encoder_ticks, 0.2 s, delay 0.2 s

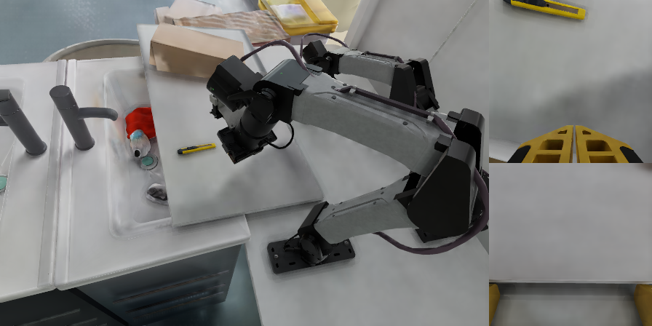R joints 20 160 137 -46 -54 -65, 500 126 11, -8 84 -54, 100 9 0, 94. L joints 41 70 60 -64 7 18, 200 342 162, 29 10 -95, 38 -93 2, 0. Camera -171 467 663, 55 -22 -81, -22 -97 11
2273,3870,3603,1526,1433,1311,94,2514,2839,2732,1317,2129,2248,0

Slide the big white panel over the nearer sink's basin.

2272,3876,3601,1517,1472,1326,94,2540,2912,2657,1393,2083,2173,0
